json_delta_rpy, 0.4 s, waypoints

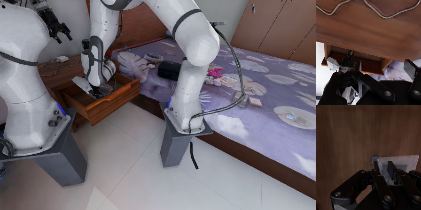R 369 185 227, 20 11 -97, 70 68 22, 26. L 573 334 526, -21 -43 -88, 90 -43 -1, 88. Camera -445 -26 814, 73 -24 -64, -22 -97 11

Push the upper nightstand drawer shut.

{"right": {"position": {"x": -21.2, "y": -27.5, "z": 132.0}, "rotation": {"roll": -0.3, "pitch": 0.7, "yaw": 0.5}}, "left": {"position": {"x": 0.9, "y": 0.3, "z": -0.2}, "rotation": {"roll": 0.1, "pitch": -0.2, "yaw": 0.1}, "grip": 1.00}}
